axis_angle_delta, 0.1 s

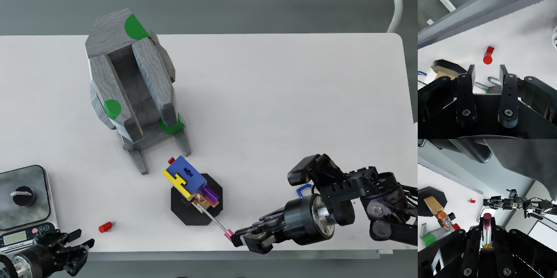R 202 -37 343, -17 74 -65, -52 49 70, 13. L 208 312 81, 44 -51 -74, 51 82 -26, 39. Camera 141 18 1183, 28 1 -96, 2 -100 0

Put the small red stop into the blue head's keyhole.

right position: 0.2 0.1 0.2; rotation: 0.69 -0.56 -0.46 0.4; gripper: 0.0
left position: 0.0 0.0 0.0; gripper: 3.9
